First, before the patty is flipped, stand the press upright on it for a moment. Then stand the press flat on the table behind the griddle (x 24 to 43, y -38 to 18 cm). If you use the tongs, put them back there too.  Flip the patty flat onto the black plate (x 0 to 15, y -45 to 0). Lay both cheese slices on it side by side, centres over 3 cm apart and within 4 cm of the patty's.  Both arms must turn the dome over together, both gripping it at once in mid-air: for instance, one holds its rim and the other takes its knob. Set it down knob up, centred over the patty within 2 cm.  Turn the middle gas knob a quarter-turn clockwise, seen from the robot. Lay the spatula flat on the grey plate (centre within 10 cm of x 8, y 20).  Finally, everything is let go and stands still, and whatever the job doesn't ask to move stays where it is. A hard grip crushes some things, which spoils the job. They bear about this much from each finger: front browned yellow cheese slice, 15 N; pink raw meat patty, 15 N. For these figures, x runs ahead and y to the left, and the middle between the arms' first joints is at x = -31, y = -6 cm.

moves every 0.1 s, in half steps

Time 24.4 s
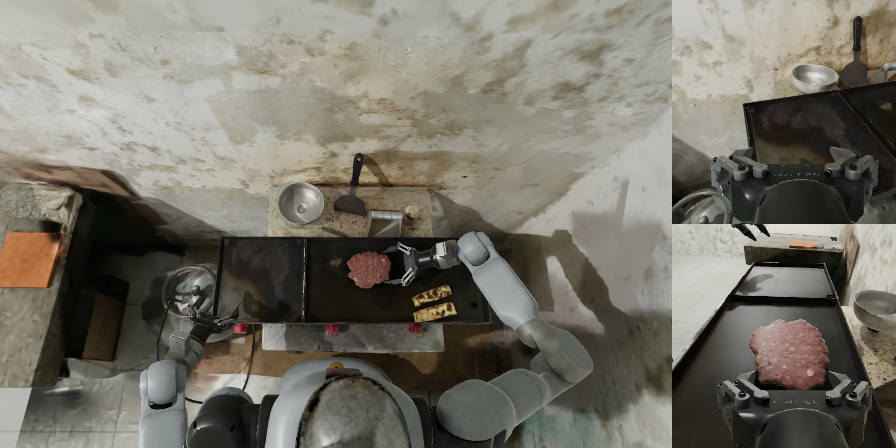C567 R540804338415553498494495600094e635739260 L424787312523557579596498473102e422738163

R473444482502510531500
R470448479500510533500
R470452479500510533500
R472450478501510535500
R475454482502510531500
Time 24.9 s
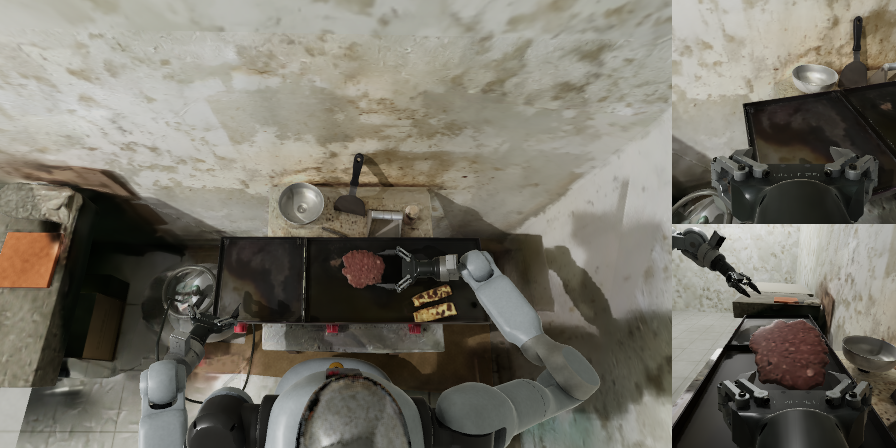C567 R534792334404526507506495600094e637740251 L424787312523557579596498473102e422738163

R477462483500508525500e496518468
R485476489500504515500e495516481
R491486496502500506500
R496488501
R497490503
R497490503
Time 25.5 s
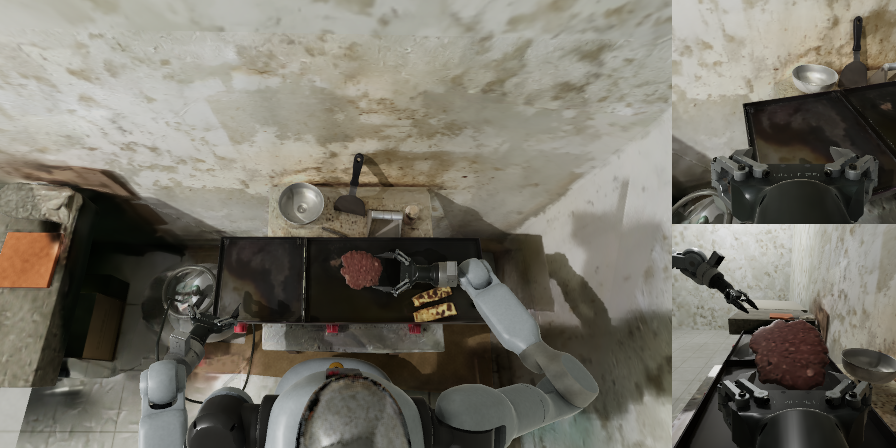C567 R532789332402518510509496600094e636742248 L424787312523557579596498473102e422738163

R497490503
R498492501
R498494501
hold
hold
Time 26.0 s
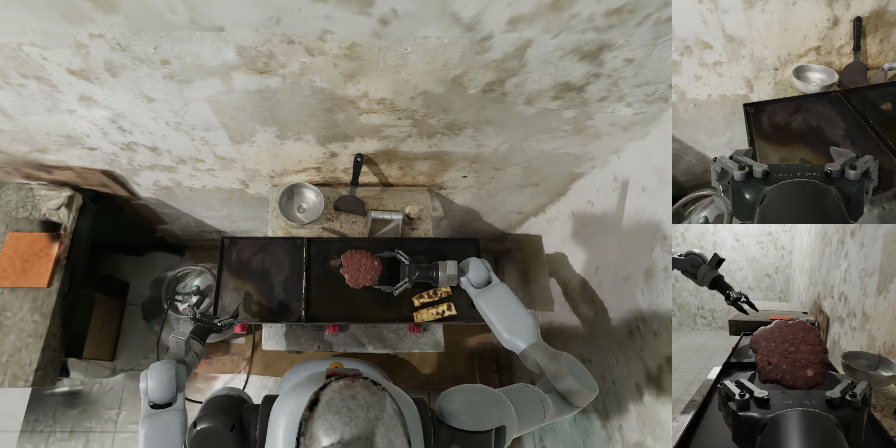C567 R531788332402517509509495600094e637742247 L424787312523557579596498473102e422738163

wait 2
R500500500501508502500
R500500500501516502500
R500504492498520501500
R500502492498524501500
R497502490498520501500
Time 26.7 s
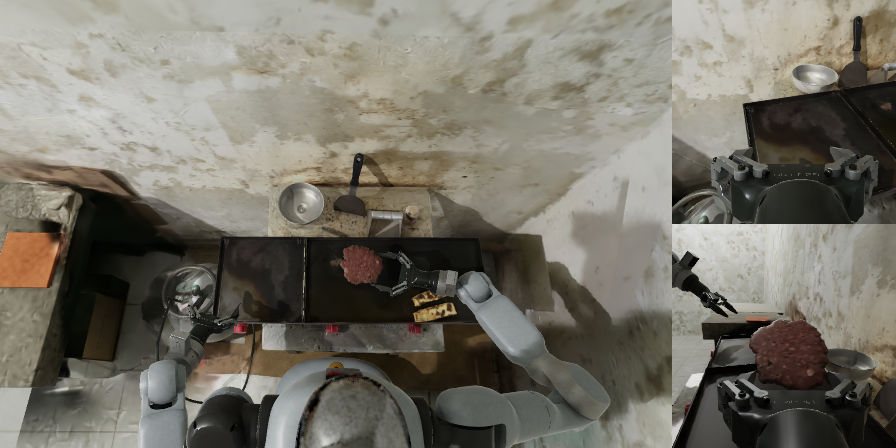C567 R532788333405516526526496596094e639739241 L424787312523557579596498473102e422738163

R497504488500516500500
R498502492542502487500
R500502492584488472500
R499496498595484469500e488524476
R499496498595484469500e481536468
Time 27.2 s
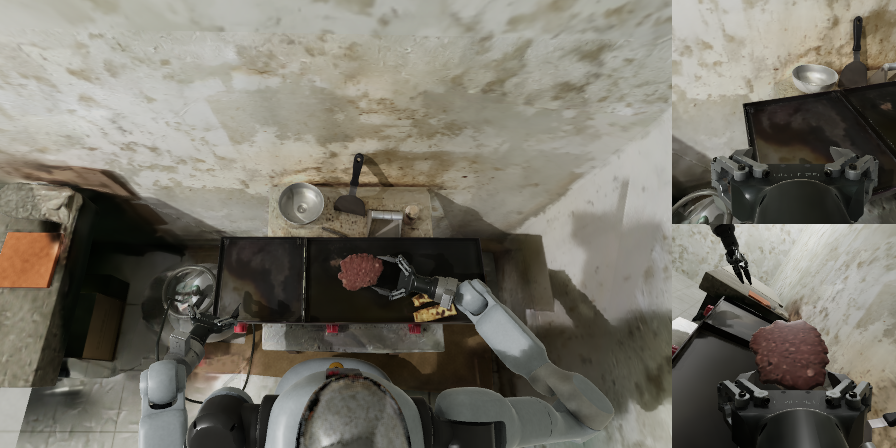C567 R531789332406517531514438577094e639739235 L424787312523557579596498473102e422738163

R498494501594484472500
R498494501596484471500
R498494501600484470500
R497494497607480466500
R497494495617478464500
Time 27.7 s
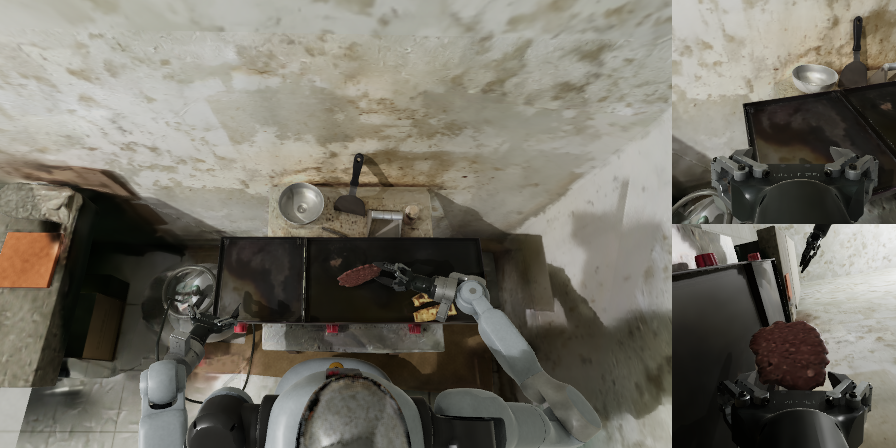C567 R532789333407517532486402511094e636745230 L424787312523557579596498473102e422738163

R497494495624478462500e506490500
R496494491632474458500e514480507
R493494479631470454500e512480507
R493494479625470457500
R494494485612476463500
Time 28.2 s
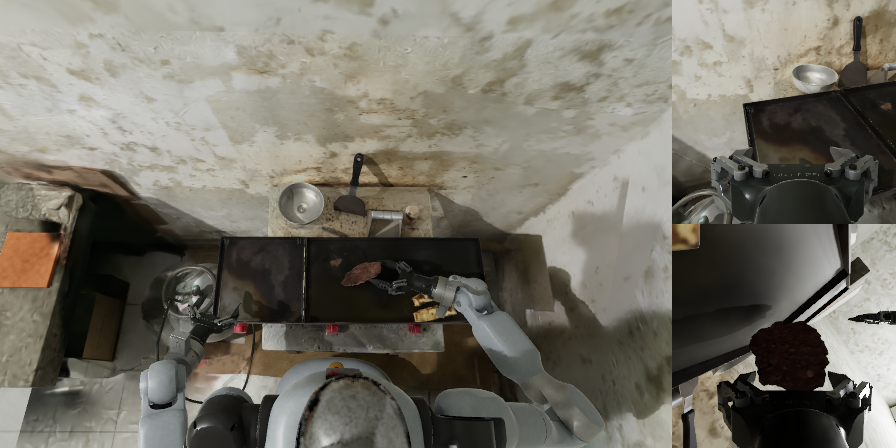C567 R531788333407516532464452420094e636744230 L424787312523557579596498473102e422738163

R498498494599482468500
R498500494595482469500
R509524494553490482500
R517546494511498495500
R522558490496500491500
